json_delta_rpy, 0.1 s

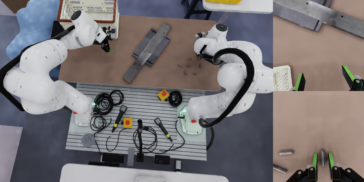R 435 -441 13, -1 0 -100, 53 -85 0, 26. L 402 221 138, 3 -42 -91, -100 -7 1, 88. Camera -184 13 1182, 25 1 -97, 7 -100 1

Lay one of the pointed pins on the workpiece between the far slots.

{"right": {"grip": 0.00}}
